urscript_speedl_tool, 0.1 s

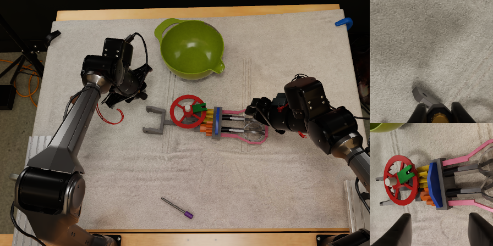R 119 796 334, -51 76 40, 76 62 -21, 43. L -182 865 438, 16 96 24, 75 -28 60, 18. Camera 968, -6 93 37, 100 7 0

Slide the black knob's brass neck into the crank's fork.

speedl(in_tool([-0.055, -0.007, -0.011, 0.27, 0.04, -0.36]), a=5) # right
rq_move(146) # right
speedl(in_tool([-0.136, 0.048, -0.006, -0.41, -0.57, 0.11]), a=5) # left
rq_move(255) # left
